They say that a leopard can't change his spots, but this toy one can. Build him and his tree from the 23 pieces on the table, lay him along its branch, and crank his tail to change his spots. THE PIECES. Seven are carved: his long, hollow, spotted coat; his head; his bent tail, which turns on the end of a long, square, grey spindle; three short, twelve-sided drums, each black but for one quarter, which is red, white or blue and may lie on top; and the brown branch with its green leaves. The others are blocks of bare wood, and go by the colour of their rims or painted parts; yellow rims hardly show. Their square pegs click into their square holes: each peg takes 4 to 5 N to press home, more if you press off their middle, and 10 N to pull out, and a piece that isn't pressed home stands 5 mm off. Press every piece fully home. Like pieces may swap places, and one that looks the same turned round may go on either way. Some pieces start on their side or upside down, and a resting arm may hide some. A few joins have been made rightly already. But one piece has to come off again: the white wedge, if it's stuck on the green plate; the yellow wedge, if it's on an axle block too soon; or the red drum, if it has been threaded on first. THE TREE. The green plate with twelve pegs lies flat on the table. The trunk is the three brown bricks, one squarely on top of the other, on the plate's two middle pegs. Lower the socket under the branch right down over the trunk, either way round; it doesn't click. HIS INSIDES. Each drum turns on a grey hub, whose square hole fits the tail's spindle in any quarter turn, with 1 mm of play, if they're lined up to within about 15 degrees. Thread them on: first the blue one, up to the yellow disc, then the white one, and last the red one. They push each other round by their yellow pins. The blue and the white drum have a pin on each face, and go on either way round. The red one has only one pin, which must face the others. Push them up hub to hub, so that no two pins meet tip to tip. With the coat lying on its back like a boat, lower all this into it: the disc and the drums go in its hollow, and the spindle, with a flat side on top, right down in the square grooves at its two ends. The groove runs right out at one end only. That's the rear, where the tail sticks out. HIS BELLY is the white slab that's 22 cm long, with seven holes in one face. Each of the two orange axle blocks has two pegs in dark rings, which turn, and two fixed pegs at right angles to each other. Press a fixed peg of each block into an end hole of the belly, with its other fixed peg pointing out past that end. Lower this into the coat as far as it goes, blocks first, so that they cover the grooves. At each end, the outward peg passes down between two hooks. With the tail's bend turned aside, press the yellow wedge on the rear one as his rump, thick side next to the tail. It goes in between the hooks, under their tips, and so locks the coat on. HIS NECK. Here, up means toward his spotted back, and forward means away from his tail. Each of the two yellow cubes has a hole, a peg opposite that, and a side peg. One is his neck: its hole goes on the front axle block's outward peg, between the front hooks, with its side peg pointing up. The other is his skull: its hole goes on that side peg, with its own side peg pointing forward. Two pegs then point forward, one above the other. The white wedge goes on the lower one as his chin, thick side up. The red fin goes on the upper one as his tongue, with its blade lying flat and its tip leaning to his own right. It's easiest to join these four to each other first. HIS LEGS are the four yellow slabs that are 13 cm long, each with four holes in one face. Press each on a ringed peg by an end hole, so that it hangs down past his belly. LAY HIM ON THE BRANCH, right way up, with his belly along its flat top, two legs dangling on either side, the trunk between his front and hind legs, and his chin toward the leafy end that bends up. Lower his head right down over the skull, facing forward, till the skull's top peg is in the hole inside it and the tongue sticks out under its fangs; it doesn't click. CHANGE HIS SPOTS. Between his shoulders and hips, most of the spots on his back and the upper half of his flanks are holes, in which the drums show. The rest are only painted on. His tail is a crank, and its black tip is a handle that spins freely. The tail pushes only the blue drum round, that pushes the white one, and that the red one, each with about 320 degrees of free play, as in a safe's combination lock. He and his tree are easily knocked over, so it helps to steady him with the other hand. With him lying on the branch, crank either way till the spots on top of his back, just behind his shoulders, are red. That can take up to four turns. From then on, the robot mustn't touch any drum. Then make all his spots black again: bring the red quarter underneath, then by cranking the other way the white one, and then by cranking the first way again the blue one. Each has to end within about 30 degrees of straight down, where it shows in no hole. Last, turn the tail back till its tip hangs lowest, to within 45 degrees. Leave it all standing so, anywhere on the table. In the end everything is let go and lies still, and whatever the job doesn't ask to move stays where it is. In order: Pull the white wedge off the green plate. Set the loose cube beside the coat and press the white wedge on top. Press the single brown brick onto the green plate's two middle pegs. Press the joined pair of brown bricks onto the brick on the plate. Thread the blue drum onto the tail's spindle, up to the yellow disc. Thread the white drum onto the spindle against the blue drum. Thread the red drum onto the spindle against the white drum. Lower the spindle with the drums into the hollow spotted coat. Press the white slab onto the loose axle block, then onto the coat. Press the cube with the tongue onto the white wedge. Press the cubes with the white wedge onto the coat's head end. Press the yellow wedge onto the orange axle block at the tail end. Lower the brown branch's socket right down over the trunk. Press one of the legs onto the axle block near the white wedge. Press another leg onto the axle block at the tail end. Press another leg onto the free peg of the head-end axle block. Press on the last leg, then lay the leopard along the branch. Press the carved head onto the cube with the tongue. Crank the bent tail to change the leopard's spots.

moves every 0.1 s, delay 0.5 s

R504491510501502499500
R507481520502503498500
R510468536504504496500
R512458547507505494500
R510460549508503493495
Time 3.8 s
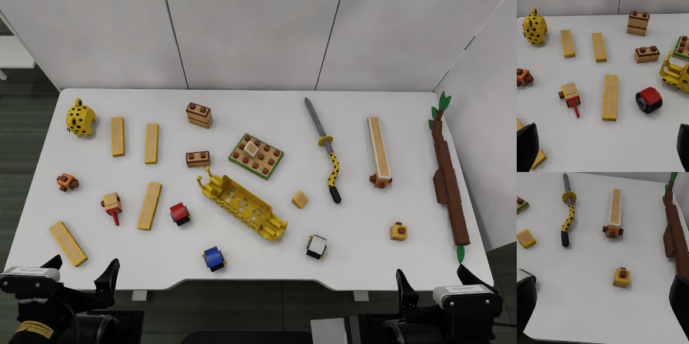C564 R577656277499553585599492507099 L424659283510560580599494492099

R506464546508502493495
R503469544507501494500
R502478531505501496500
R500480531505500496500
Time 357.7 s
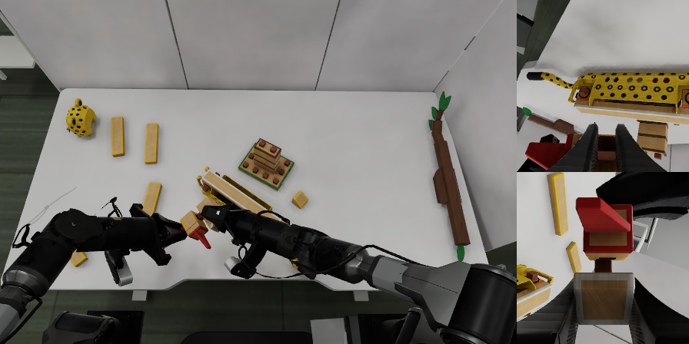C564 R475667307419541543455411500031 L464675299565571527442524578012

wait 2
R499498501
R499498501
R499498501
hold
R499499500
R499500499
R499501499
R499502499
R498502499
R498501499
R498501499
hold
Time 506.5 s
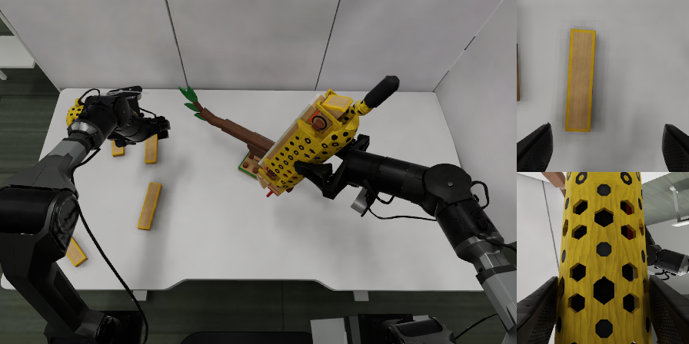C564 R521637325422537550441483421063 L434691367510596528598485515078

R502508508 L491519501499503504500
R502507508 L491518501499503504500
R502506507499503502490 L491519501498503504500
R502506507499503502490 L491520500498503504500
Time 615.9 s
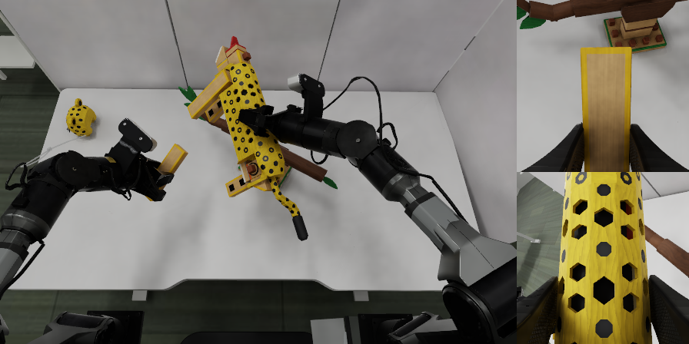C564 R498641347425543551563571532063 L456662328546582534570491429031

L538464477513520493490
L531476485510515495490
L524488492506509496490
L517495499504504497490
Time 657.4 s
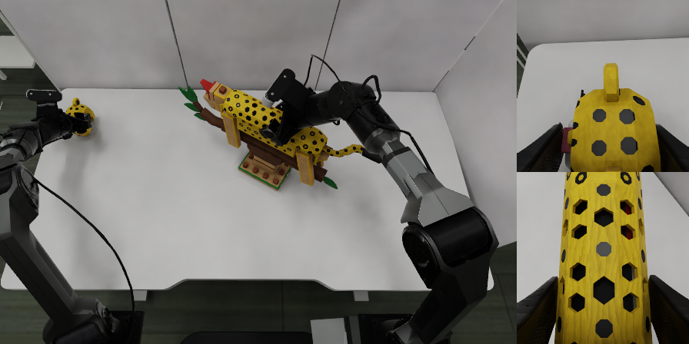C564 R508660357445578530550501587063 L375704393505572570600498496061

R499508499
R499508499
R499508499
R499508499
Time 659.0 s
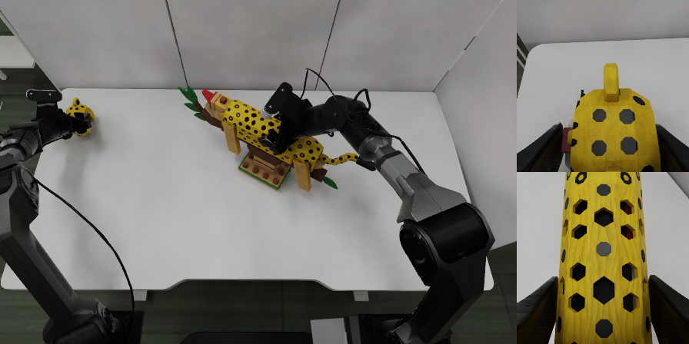C564 R507670357445578531550501587063 L375704393505572570600498496061

R500506498
R500505497
R500505497
R500505497
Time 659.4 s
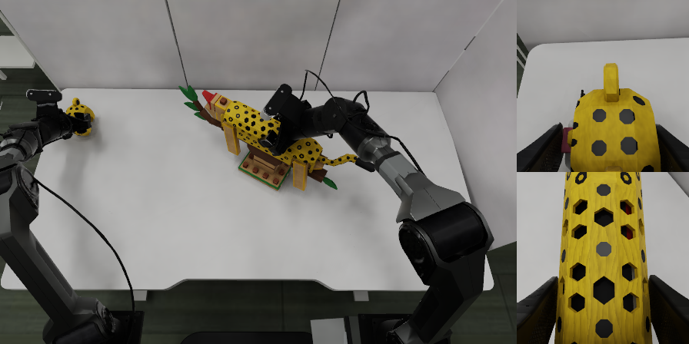C564 R507671358444577531550501587063 L375704393505572570600498496061

R500506497
R500505497
R500505497
R500505497
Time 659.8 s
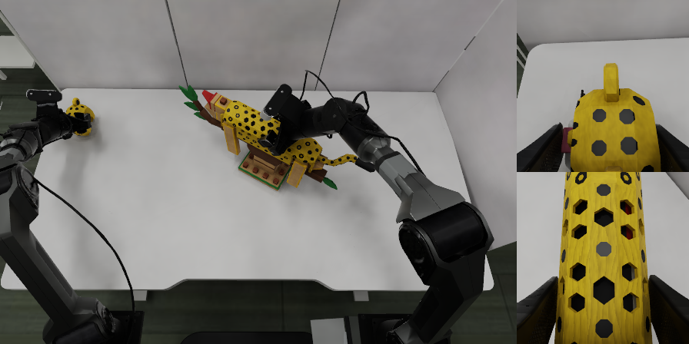C564 R507671358444577531550501587063 L375704393505572570600498496061

R500505497
R500505497
R500505498
R500505498
R500504498
R500504498
R500504498
R500505498
R500505498
R500504498
R500504498
R500504498
R500504498
R500504498
R500504498
R500504498
R500504498
R500504498 L499490497
R500503498 L499481494499500501490
R500503498 L507466495499502501490
R500503498 L516456497499504501490
R500504498 L530452502501506501490
R500504498 L540450508502508501490
R500503498 L548450510504510501490
R500503498 L550451510504510500490
R500503498 L551453507504510500490
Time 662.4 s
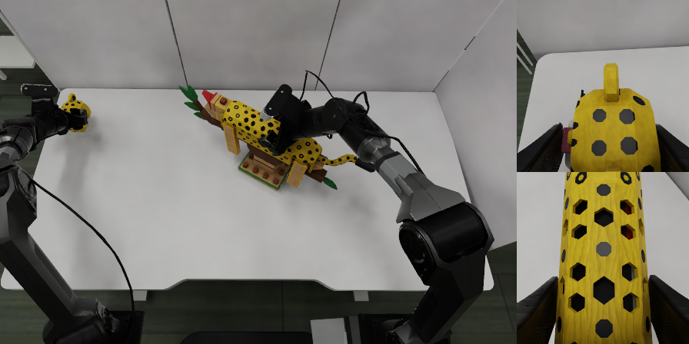C564 R507671358444577531550501587063 L375697392504572570600500495061

R500503498 L550453506504509500490
R500503498 L553455502504509500490
R500503498 L555458500503509500490
R500503498 L551465497502509500490
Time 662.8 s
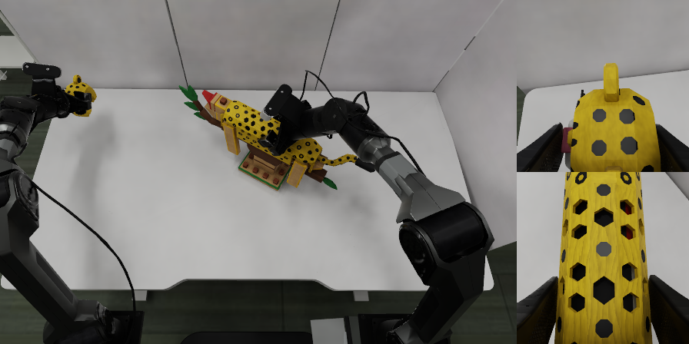C564 R507671358444577531550501587063 L387680394509569572599501486061

R500503499 L546472495500508500490
R500503498 L542477494500507500490
R500503499 L527486496499504500490
R500503499 L527486495499504500490
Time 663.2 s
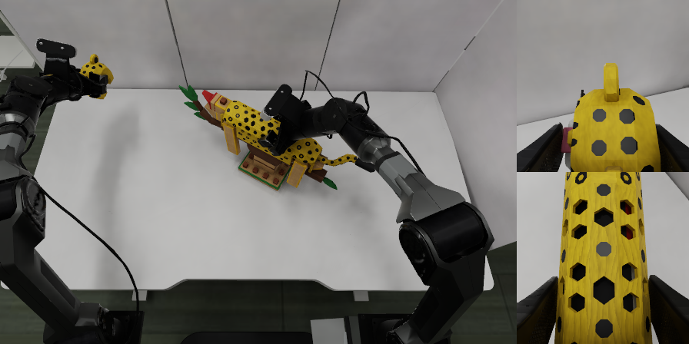C564 R507671358444577531550501587063 L403665397517565574597503476061

R500503498 L530485493499504500490
R500503499 L538481491499505500490
R500503499 L528485493500504500490
R500503499 L528485492500504500490
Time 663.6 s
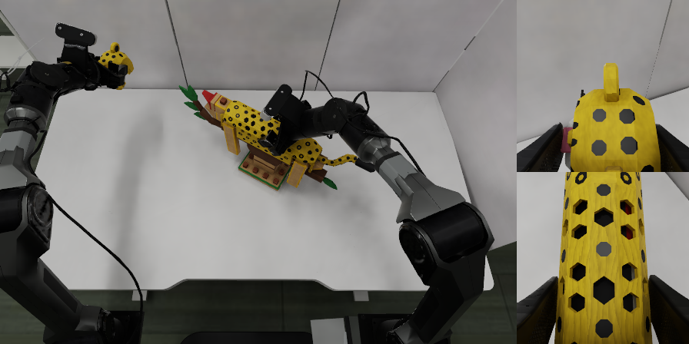C564 R507671358444577532550500587063 L418655396523564573594503467061

R500502499 L530484490499504500490
R500503499 L536481488499505500490
R500503499 L527485490499504500490
R500502499 L526485489500503500490
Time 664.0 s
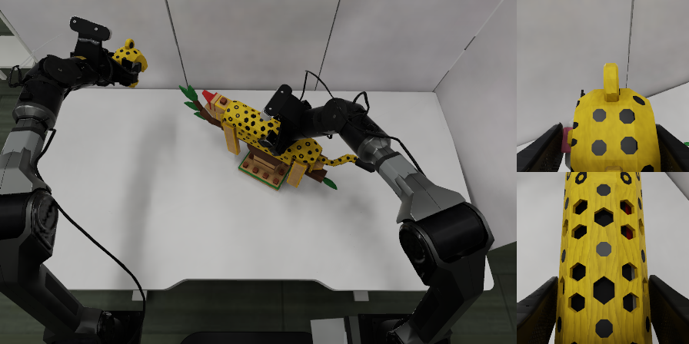C564 R507671358444577532550500587063 L429651394527565571593503462061

R500502499 L528484487500503500490
R500502499 L534481484499504500490
R500502499 L525486488
R500503499 L525488487499502500490
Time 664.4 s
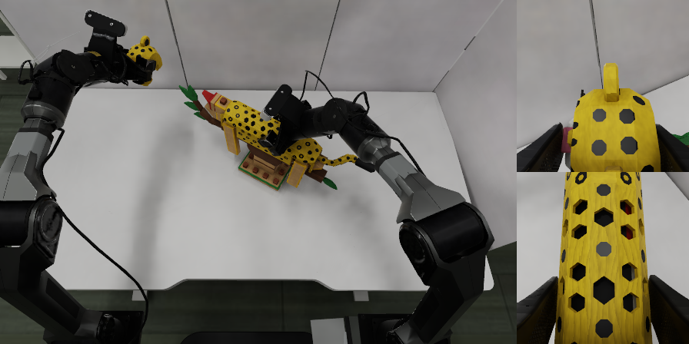C564 R507671358444577532550500587063 L437647391530565569591502458061

R500502499 L528489485498502501490
R500502499 L535488481497503501490
R500502499 L525491486
R500502499 L525495486498501501490
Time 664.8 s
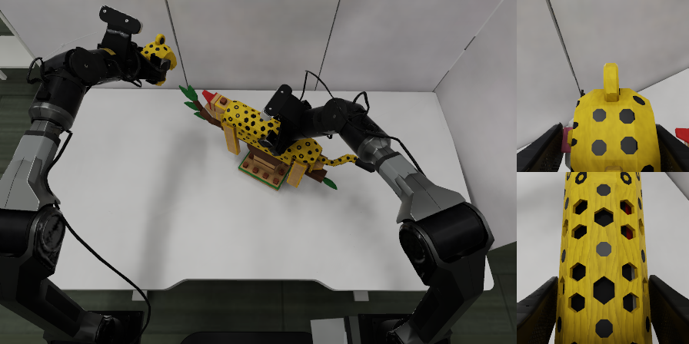C564 R507671358444577532550500587063 L448641387534566567588502453061

R500502499 L529499485497501501490
R500502499 L536500481496502502490
R500502499 L538505483495502502490
R500502499 L533508487495501502490
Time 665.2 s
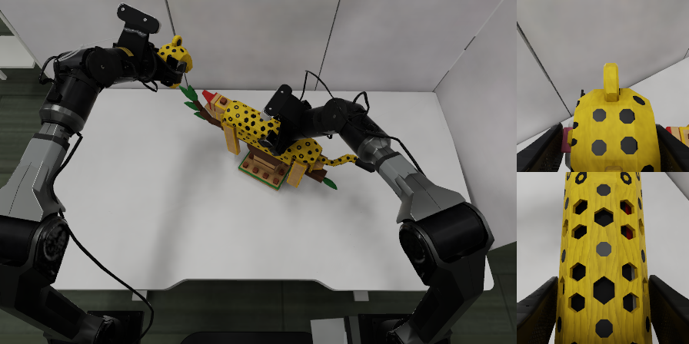C564 R507671358444577532550500587063 L457638383536567565587502450061

R500502499 L528510491496500502490
R500502499 L519512495496499502490
R500502499 L512514502498499502490
L507514507
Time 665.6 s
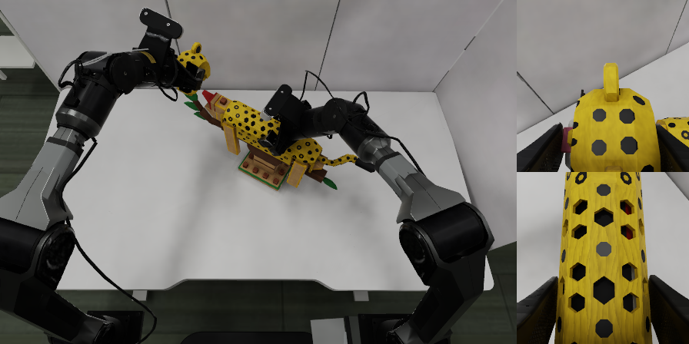C564 R507671358444577532550500587063 L467637377537570561585501448061

L505513510
L505511511
L504508509
L504506508
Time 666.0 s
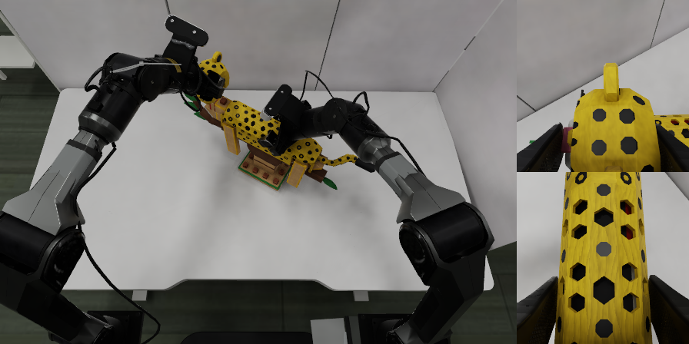C564 R507671358444577532550500587063 L477639373536573557584500446061

L504506508
L504507509
L504507509
L503505507
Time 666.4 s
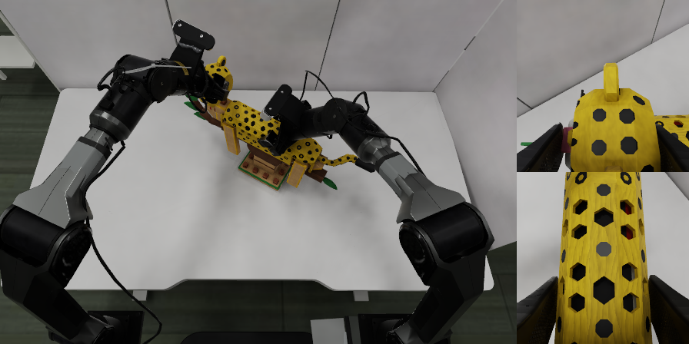C564 R507671358444577532550500587063 L479643374535575556585500447061

L503502505
L502500504
L502500503
L502501503
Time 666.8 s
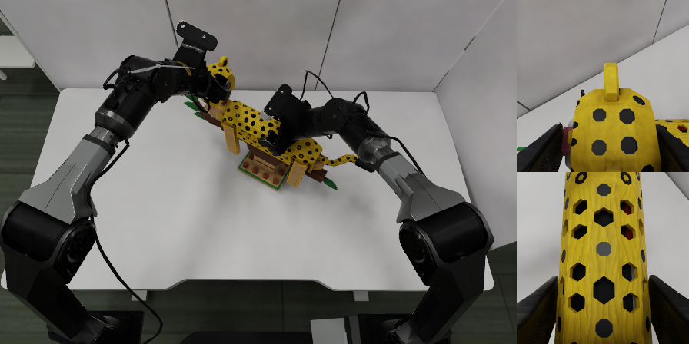C564 R507671358444577532550500587063 L480645376535575556585500447061

L501501503
L501501503
L501501503
L501501503
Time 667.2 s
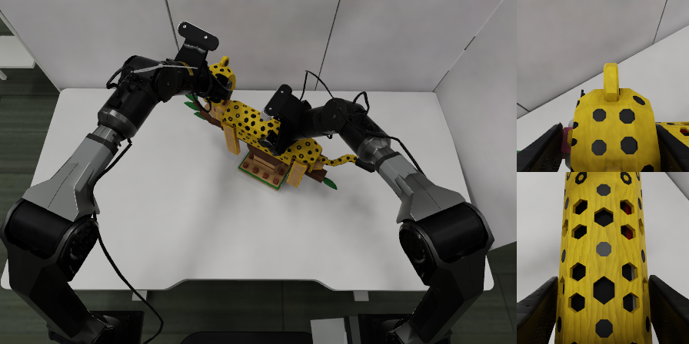C564 R507671358444577532550500587063 L480646377535575556585500447061

L501501503
L501501502
L501502502
L501502502
L501502502
L501502502
L501502502
L501502502
L501502501
L501501501
L501501501
L501501501
L501501501
L501501501
L501501501
L501501501
L500502501
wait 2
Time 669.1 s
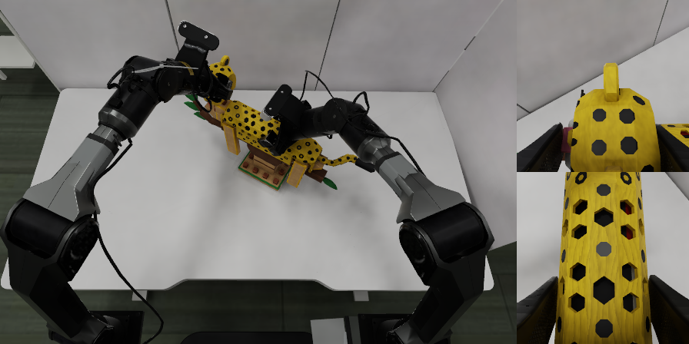C564 R507671358444577532550500587063 L480646377535574557585500447061

hold
L500503500500499500490
L499506500502498501490
L499509499
L500509498
L499506498
L497503499
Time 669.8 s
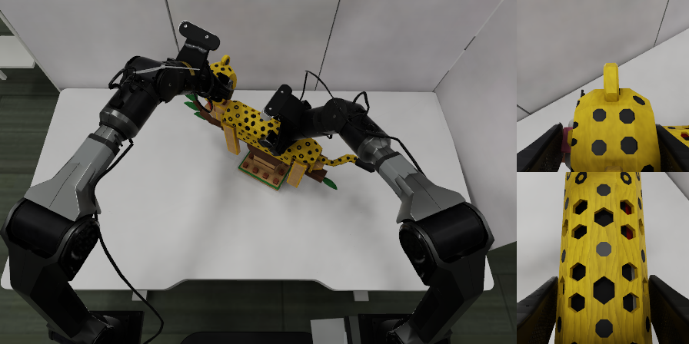C564 R507671358444577532550500587063 L480646377535574558585501447061

L497501499
L497500499
L497500499
L497499499
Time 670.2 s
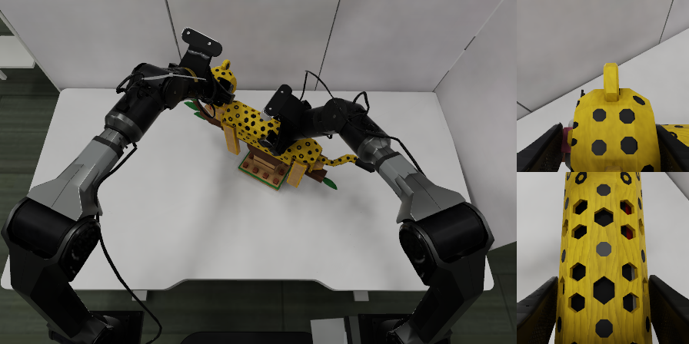C564 R507671358444577532550500587063 L480650378533574559586503448061

L497498499
L497497499
L497497499
L497497499
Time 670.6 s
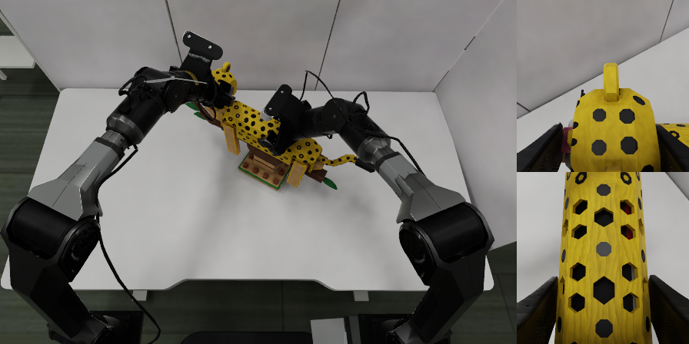C564 R507671358444577532550500587063 L480652378533574559586503449061

L497497499
L498498499
hold
hold
hold
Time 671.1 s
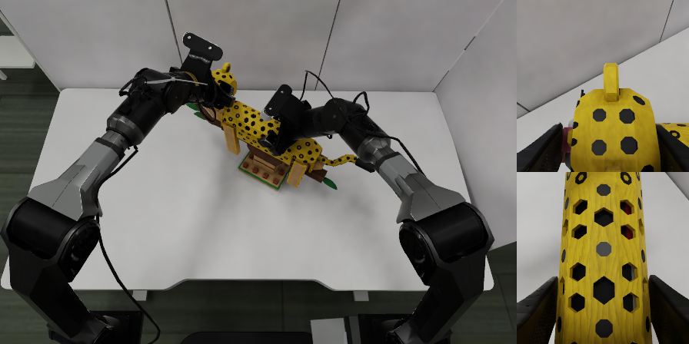C564 R507671358444577532550500587063 L480652378533573559586503449061

hold
L500503500499500499490
L500506501
L501506501
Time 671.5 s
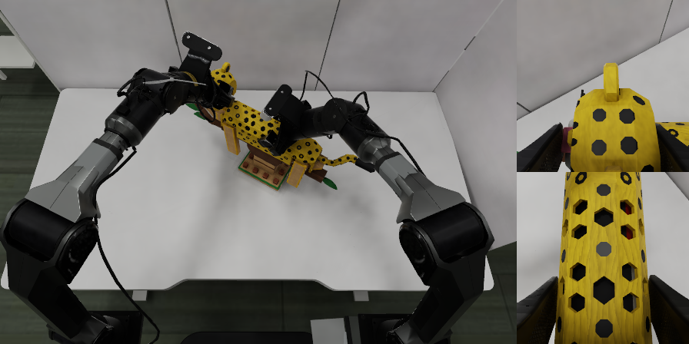C564 R507671358444577532550500587063 L480651377533573559586503448061

L501507501
L501508501
L500510501
L500511501
L500510501
L500509501
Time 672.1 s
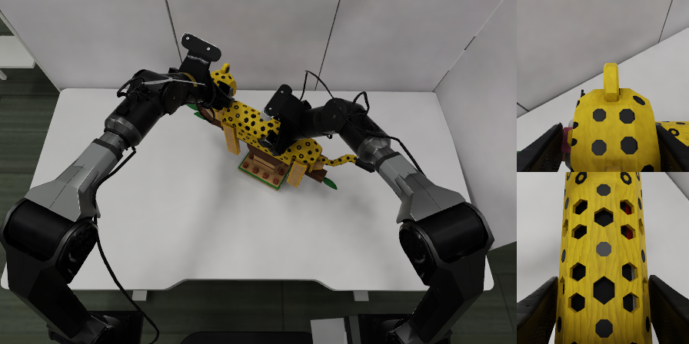C564 R507671358444577532550500587063 L480652377534573559586502448061

L500509501
L501509501
L501509501
L500508501
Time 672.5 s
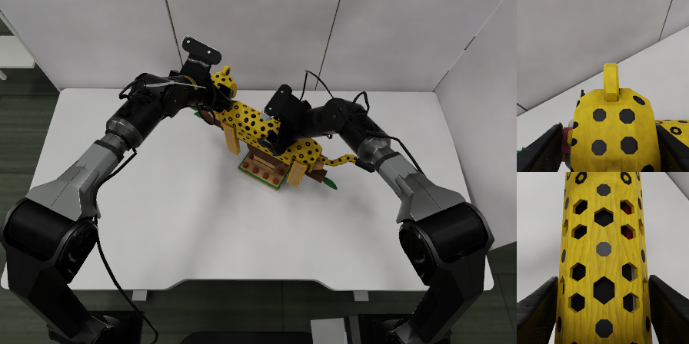C564 R507671358444577532550501587063 L480654377534573559586502448061

L500509501
L500510500
L500511500
L500513500
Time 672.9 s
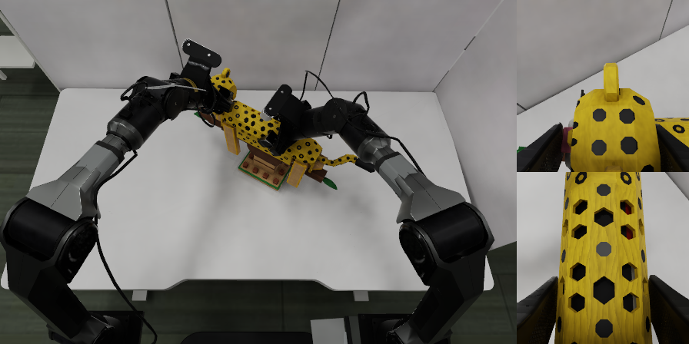C564 R507671358444577532550501587063 L480655377534573559586502448061

L500514501
L500500500500500500490
hold
hold
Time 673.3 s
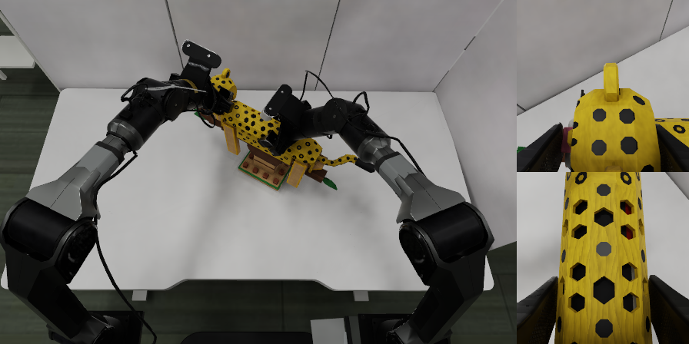C564 R507671358444577532550501587063 L480656377535572560586502448061

hold
L499503501
L499504501500500501490
L500505501
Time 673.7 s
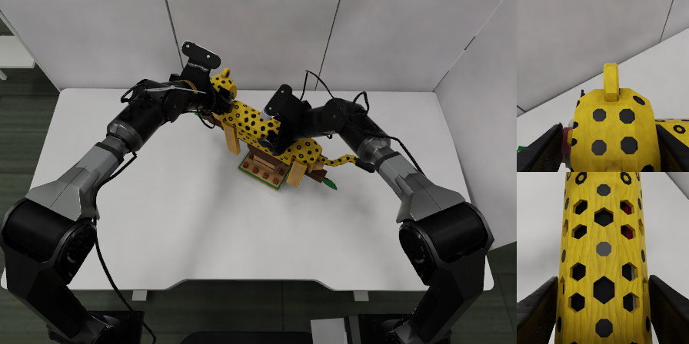C564 R507671358444577532550501586063 L480656377535571561586502448061

L500506500
L500505500
L500505501
L500505501
L499505501
L499505501
L499506501
L500505501
L500505501
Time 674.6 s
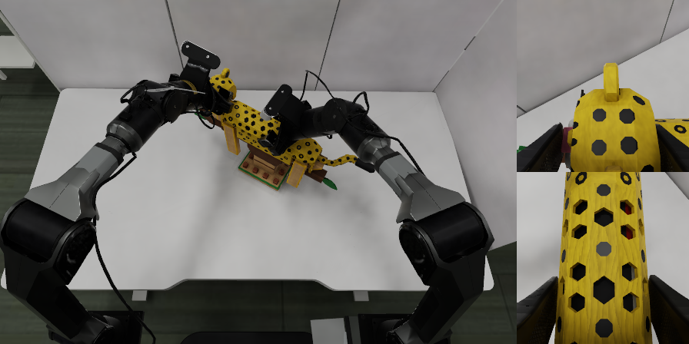C564 R507671358444577532550501586063 L480656377535571561586502449061

L499505501
L499505501
L500505501
L500505501
L499505501
L499505501
L499506501
L500505501
L500504501
L500504501
L500504501
L500504501
L499504502
L499503502
L500503502
L500503501
L500503501
L500503502
L499503502
L499503502
L500503501
L501504501
L502506501
L501506501500500501490
L501507501
L502508501
L503509500
L503509500
L503509500
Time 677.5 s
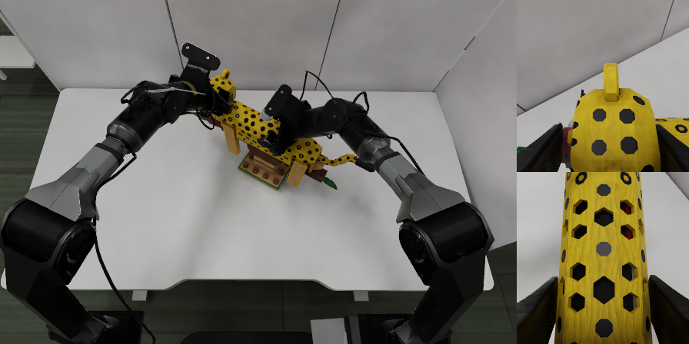C564 R507671358444577531549500587063 L480657377535572561586502449061

L502509501
L501509502
L501509501
L501510501
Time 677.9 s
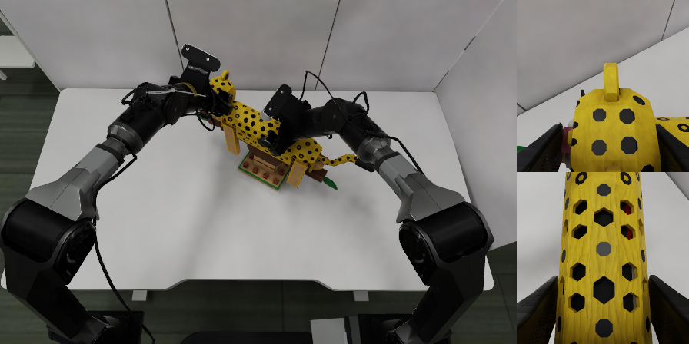C564 R507671358444577531549500587063 L479657377534571561586502449061

L501511501
L501512501
L501513501
L500513501
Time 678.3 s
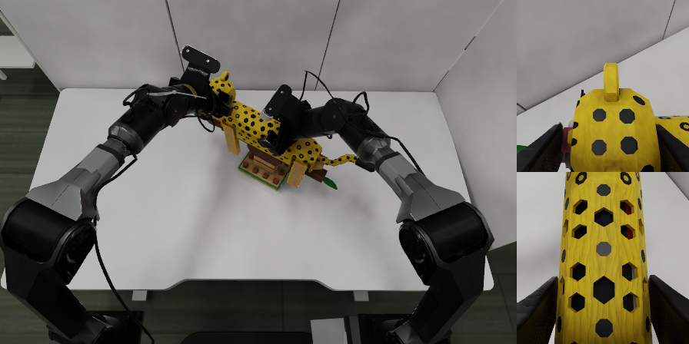C564 R507671358444577531549500587063 L479658377534571561586503449061

L500513501
L500512500
L501512500
L501512500
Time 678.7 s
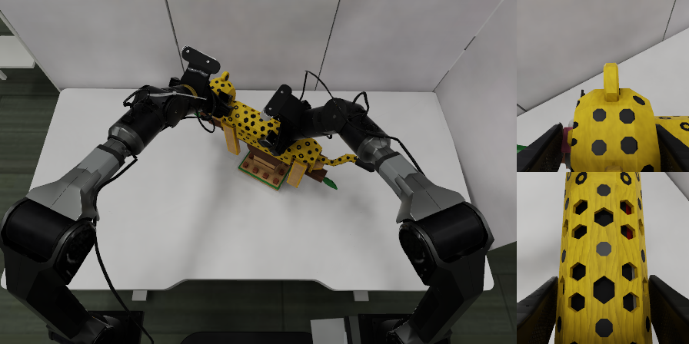C564 R507671358444577532550500587063 L479658378535571562586503449061

L500510501
L500507501
L500508501
L501508501
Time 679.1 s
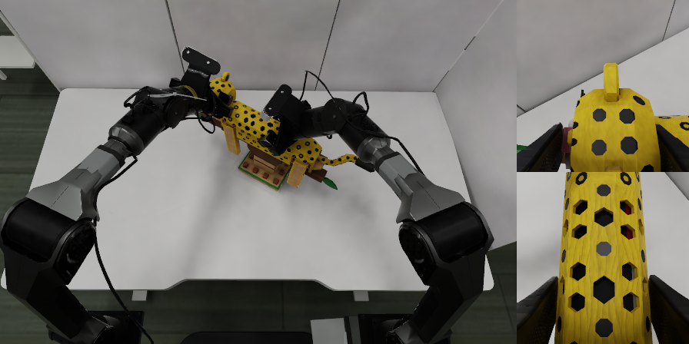C564 R507671358444577532550501587063 L480659378535571562586503449061

L501508501
L501507501
L500508501
L500508501
L500508501
L501508501
L501508501
L501507500
L500507500
L500507501
L500507501
L500507500
L501507500
L501507500
L500507500
L500507501
L500507501
R500500500500500500528 L500507500
R500500500500500500528 L501507500
R500499500500500500523 L501507500
R500492504 L501505500
R501488507503501502500 L501504500
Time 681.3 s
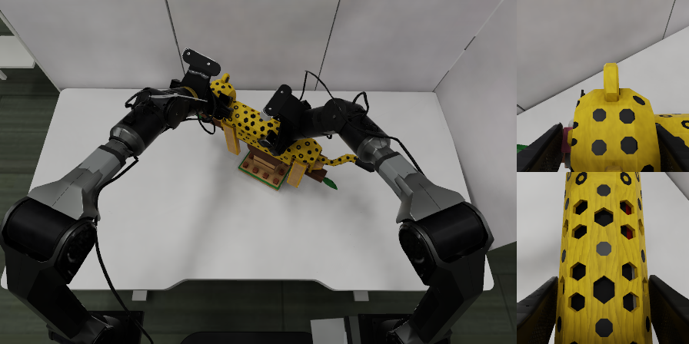C564 R507671358444577532550501587063 L480660378535571562586503449061

R501488506503501502500 L501504500
R501488506504501502500 L501504500
R508477501504501501500 L501504500
R517467496504501501500 L501505500
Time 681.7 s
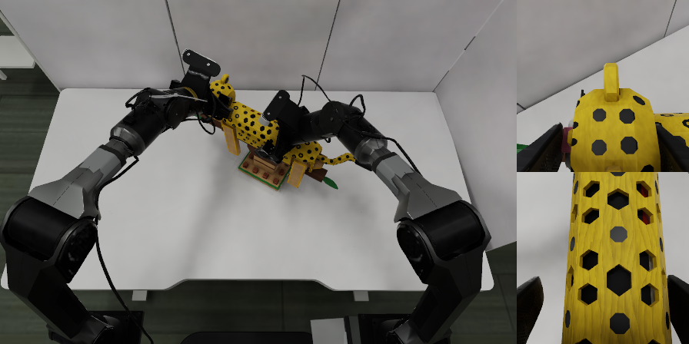C564 R507674356445579528549504587089 L479661378534571561586503449061

R531455488504502499500 L501504500
R544446486506503498500 L501504500
R548452486506503496492 L501504500
R547463487506503494492 L501504500
R545472488506503493495 L501504500
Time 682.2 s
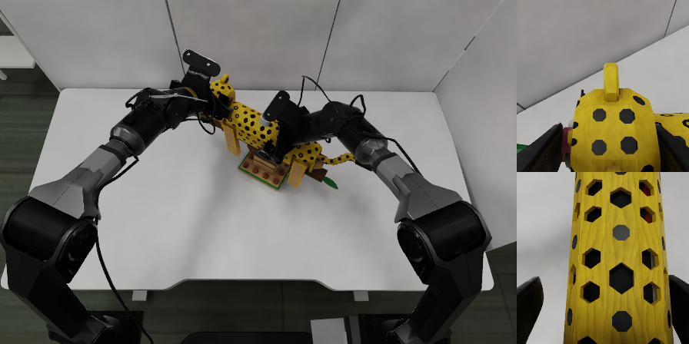C564 R507674355445579527548503588089 L479661378534571561586503449061

R532478493506503495500 L501504500
R533481493507503495480 L501503499
R537483492507503494481 L501503499
R543483490507503492491 L501503499
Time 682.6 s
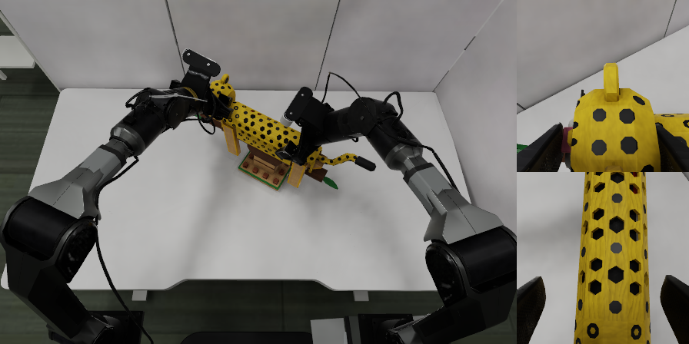C564 R519663348448581528547500588084 L479661378534571561586503449061

R533483494507502494500 L501503499
R534486494507502494488 L501503499
R537488493507502494488 L501503499
R544489491508502492494 L501503499
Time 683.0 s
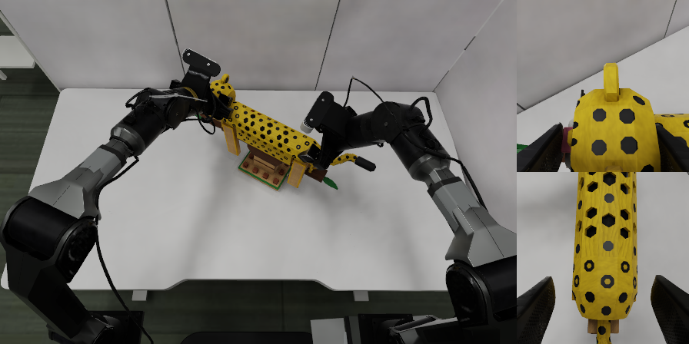C564 R528660344454584529548496587071 L479661378534571562586503449061

R533488494507502494500 L501503499
R531492495507502495500 L501503499
R530495496507502495500 L501503499
R531496496507502495500 L501502499
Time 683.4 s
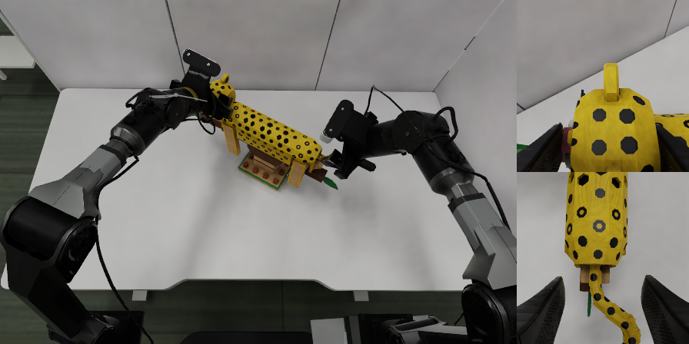C564 R539660339461587531548490587056 L479661378534571562586503449061

R528494499508502496500 L500502499
R522491503508502497500 L501502499
R517492505508502498500 L501502499
R514492506508502499500 L500502499
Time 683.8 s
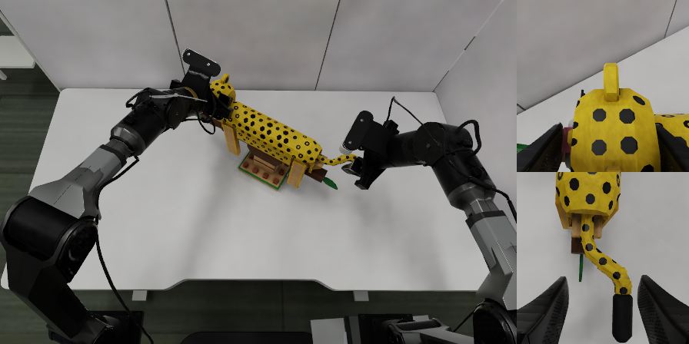C564 R550661335468589533548485586051 L479661378534571562586503449061

R512493507508502499500 L501502499
R511492507508502500500 L501502499
R510491507507503500500 L500502499
R509490507507503500500 L500502499
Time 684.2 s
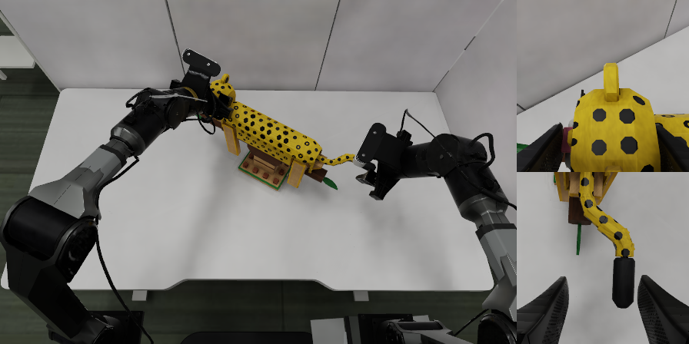C564 R559664331472590533547483587051 L479661378534571562586503449061

R509490508507503501500 L501502499
R508489508508502501500 L501502499
R506487509508502501500 L500502499
R504486509507502500500 L501502499
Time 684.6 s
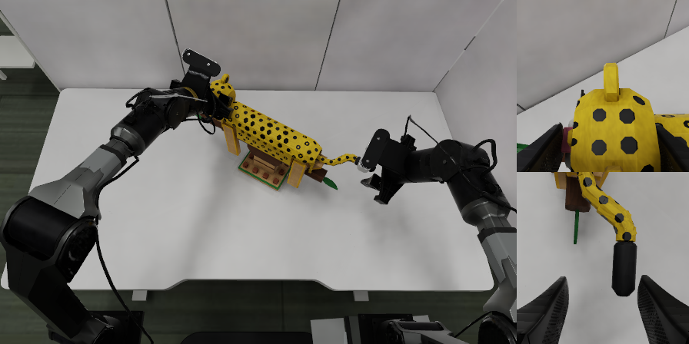C564 R562667330474591533546481587051 L479661378534571562586503449061

R503485509507503500500 L501502499
R503485509507503501500 L501502499
R503485509507503501500 L501502499
R503485509507503500500 L501502499
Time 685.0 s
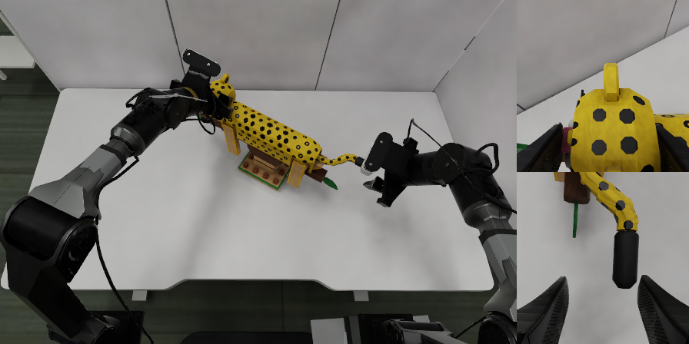C564 R563668329474591533546481587051 L479661378534571562586503449061

R503485509507503501500 L501502499
R503485509507503501500 L501502499
R503485509507503500500
R503485509507503500500
R503485509507503501500
R503485509507503501500
R503485508507502500500
R503485508507502500500
R503485509506503501500
R503485509506503501500
R503485509506503501500
R503485509507502500500
R503485509507502500500
R503486508506502500500
R503487508506502501500
R503487507505502501500
R503487507505502500500
R502488507505502500500
